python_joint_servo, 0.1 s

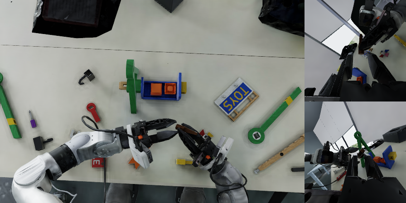R joints 7 -17 6 -21 45 9 41, 253 -47 129, 63 73 25, 75 -50 -43, 13. L joints -43 57 -65 -4 0 -33 7, 251 -22 130, 31 -95 3, -58 -22 -78, 31. Camera 145 19 834, 24 2 -97, 10 -100 0
right.servo_j([0.116, -0.303, 0.096, -0.365, 0.778, 0.160, 0.712])
right.gripper.move(0.013)
left.servo_j([-0.752, 0.991, -1.132, -0.076, -0.004, -0.581, 0.120])
left.gripper.move(0.031)

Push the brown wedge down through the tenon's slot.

right.gripper.move(0.000)
left.servo_j([-0.775, 0.949, -1.139, -0.071, 0.003, -0.541, 0.107])
left.gripper.move(0.030)
